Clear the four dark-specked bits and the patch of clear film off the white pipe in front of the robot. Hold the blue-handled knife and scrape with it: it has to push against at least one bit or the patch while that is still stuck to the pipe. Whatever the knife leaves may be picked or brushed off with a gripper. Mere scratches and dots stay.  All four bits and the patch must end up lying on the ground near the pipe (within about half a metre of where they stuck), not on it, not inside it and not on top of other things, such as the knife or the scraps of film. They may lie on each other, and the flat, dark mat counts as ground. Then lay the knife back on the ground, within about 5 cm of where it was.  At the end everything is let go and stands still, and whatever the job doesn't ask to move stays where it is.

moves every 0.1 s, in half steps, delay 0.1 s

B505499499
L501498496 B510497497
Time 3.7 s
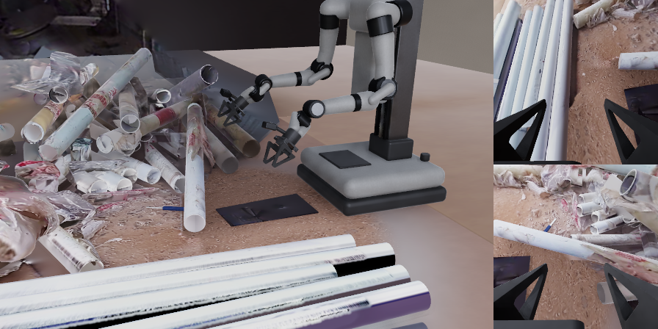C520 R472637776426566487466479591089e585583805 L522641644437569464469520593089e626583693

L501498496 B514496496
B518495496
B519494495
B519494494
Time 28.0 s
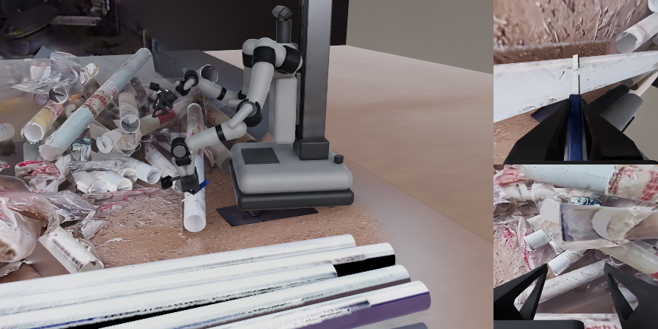C520 R388637813425566503485479597089e500623824 L449691699510580559483443580019e504602680

L505506458497502496490e461456509
L503502458496500503490
L504498456493498509490
L503490458488498517490
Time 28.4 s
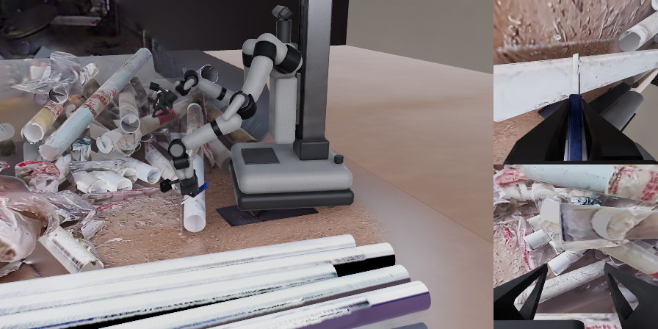C520 R388637813425566503485479597089e500623824 L449691694509581558484443581019e502597678

L500484470485500522490
L505484480485500524490
L511490479485498522490
L516496482488498519490
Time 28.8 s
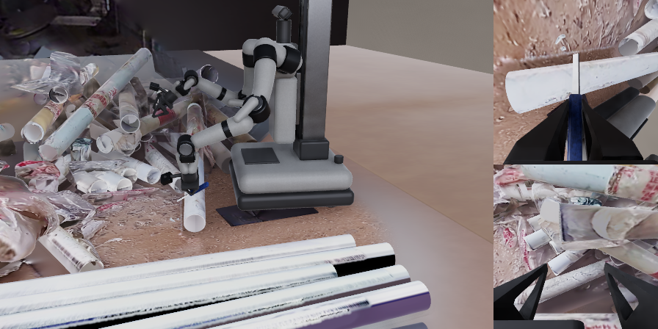C520 R388637813425566503485479597089e500623824 L448687691494586551493449586019e514597669

L516496484488498519490
L508496487490498513490
L507500489e507486491
L501502492e496488498
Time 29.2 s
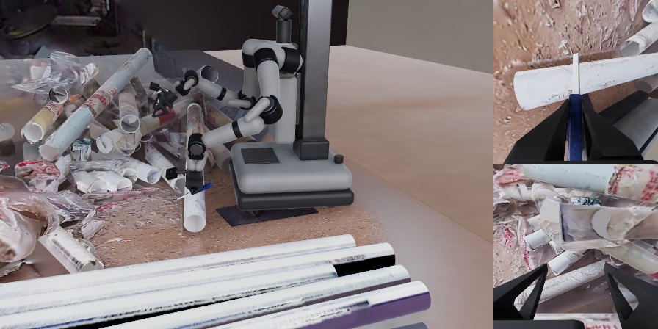C520 R388637813425566503485479597089e500623824 L450687690486587547497452588019e522597665

L499500490
L500500488
L499502490
L501502492
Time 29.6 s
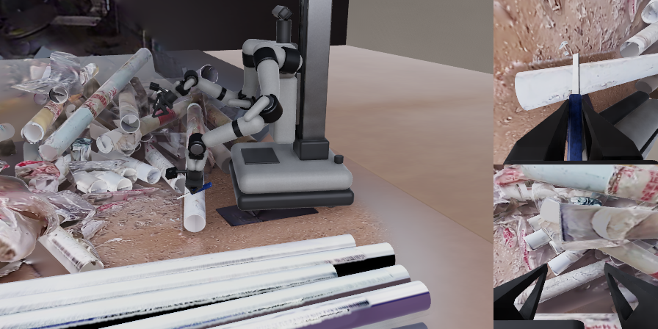C520 R388637813425566503485479597089e500623824 L450686690486587547497453588019e522596665

L499500494
L499498496
hold
hold
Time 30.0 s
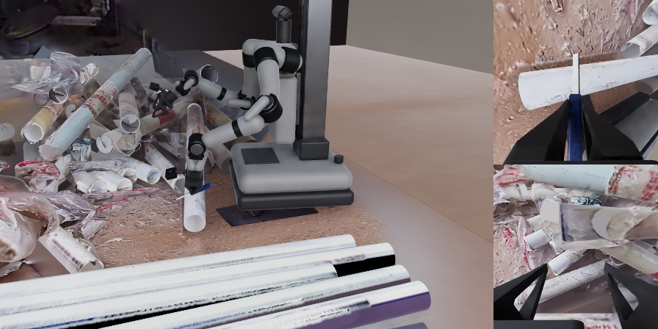C520 R388637813425566503485479597089e500623824 L449686690485588546497453588019e522596664

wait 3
L507498525501496508490
L513496552500492518490
L526496576503490523490
L534498579503488521490
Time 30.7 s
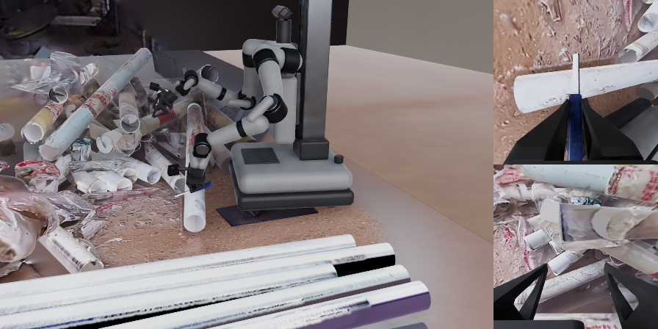C520 R388637813425566503485479597089e500623824 L449685697472585544497454589019e528596663

L533500557500490514490
L527500560502494516490
L521500569501494522490
L521498571501494520490
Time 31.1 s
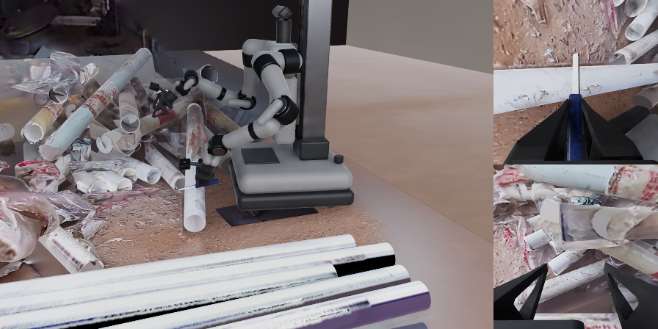C520 R388637813425566503485479597089e500623824 L453685708456580540498454589019e537598662

L527506572502498516490
L519506571501500522490
L514504576503500523490
L517506585505500521490
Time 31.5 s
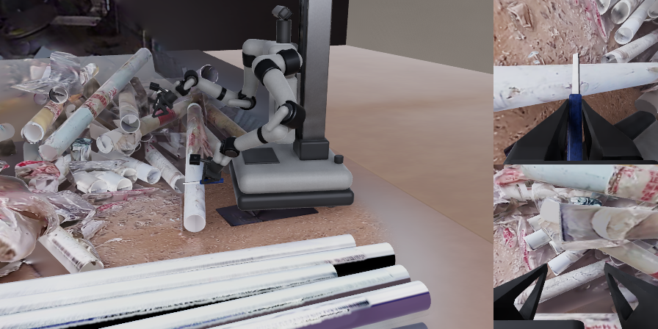C520 R388637813425566503485479597089e500623824 L457687720445574539503455589019e543603665

L512506582505500523490
L509502572506500519490
L504510549505500511490
L496520530503500508490
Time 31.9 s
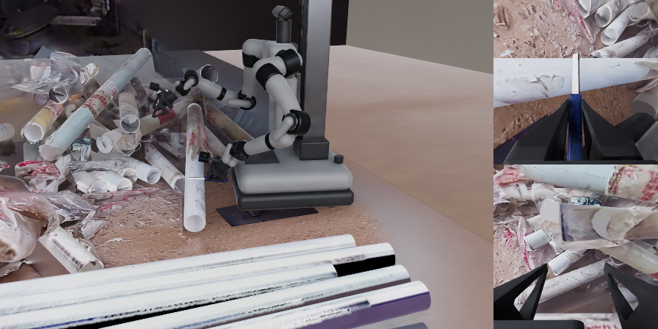C520 R388637813425566503485479597089e500623824 L460689733437566541508454588019e547611671

L492524513
L495522507
L496514501
L499514496e513512512
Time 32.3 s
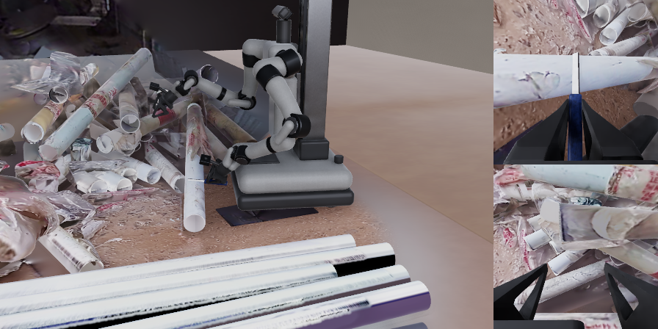C520 R388637813425566503485479597089e500623824 L459693734435564541510453588019e548614674

L502512486e513508508
L508510485501500496490
L508508483501500494490
L509508475501500492490
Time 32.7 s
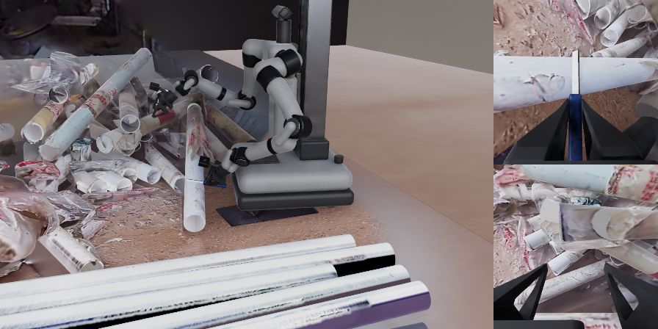C520 R388637813425566503485479597089e500623824 L458694732435564541510453588019e549615674

L511510465499500492490
L511510463499500492490
L512510455499498492490e509488489
L511512449499498492490e510486487
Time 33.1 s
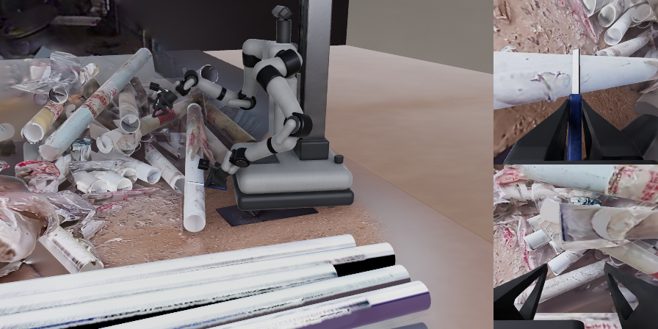C520 R388637813425566503485479597089e500623824 L459695726437566542507451587019e549612671

L513514443499494492490
L516516440499494492490
L515518429499494492490
L516516436501494492490
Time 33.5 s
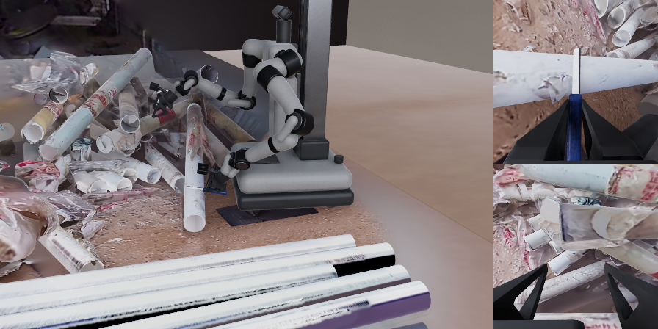C520 R388637813425566503485479597089e500623824 L460696715439568541503450587019e550609668

L516516436499494492490
L516516442499496492490
L512512451501498492490
L510510453501500492490
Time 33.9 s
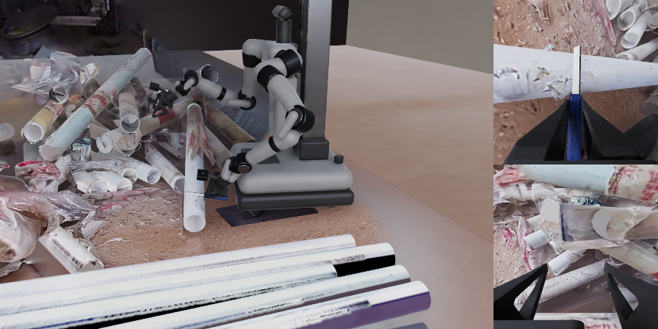C520 R388637813425566503485479597089e500623824 L461698705440570539498450587019e549605665

L512510455499502492490
L510510455497502492490
L507508459499504492490
L507506461501504492490
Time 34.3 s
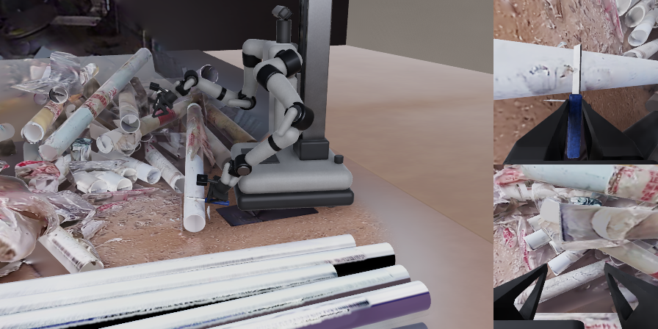C520 R388637813425566503485479597089e500623824 L463699698444572541498450586019e548602663

L508508453499502492490
L508508451499502492490
L507506459501504492490
L507506461501502494490
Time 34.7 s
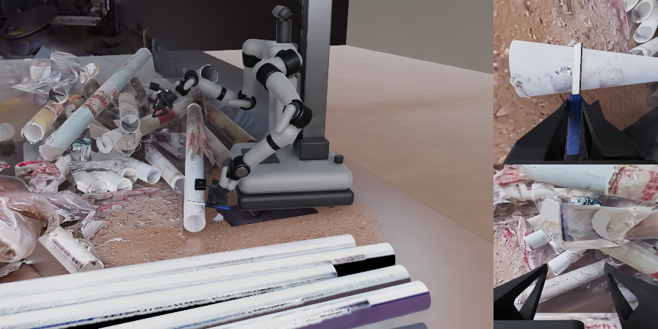C520 R388637813425566503485479597089e500623824 L464701690449575542498450586020e546600662

L508506455499502494490
L508506451
L506506450
L508506453
